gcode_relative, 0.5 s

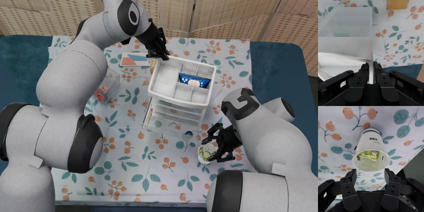R 382 -213 111, -19 57 -80, -95 -32 0, 52. L 679 -32 252, -10 -54 -84, 98 -19 0, 8. Camera 59 -50 1142, 42 2 -91, 8 -100 1

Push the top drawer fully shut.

T1 G91 G1 X-7.5 Y8.7 Z61.3 A-8.0 B-7.5 C12.5 S15.4
T2 G91 G1 X0.0 Y0.0 Z0.0 A0.0 B0.0 C0.0 S0.4
